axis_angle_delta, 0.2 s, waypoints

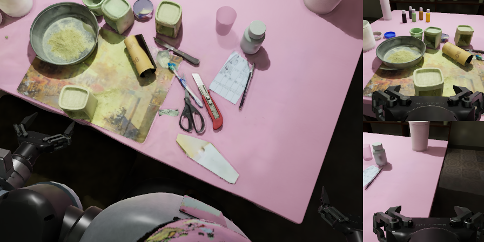R 298 -331 163, 79 20 -58, 25 -97 0, 103. L 166 433 150, 79 15 -59, 19 -98 0, 103. Camera 116 37 977, 21 10 -97, 41 -91 0

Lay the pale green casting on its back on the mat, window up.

left position: -0.8 -0.9 -1.0; rotation: 0.02 -0.02 1.00 2.6
